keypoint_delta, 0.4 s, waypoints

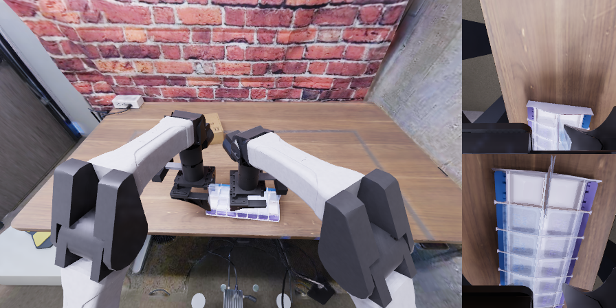R -4 511 291, -1 100 1, 0 1 -100, 73. L -68 489 280, -3 98 -19, 9 19 98, 74. Camera 544, -1 73 69, 100 2 0

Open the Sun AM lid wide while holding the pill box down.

R504525496515506489515494481 L500480494506496521503511519
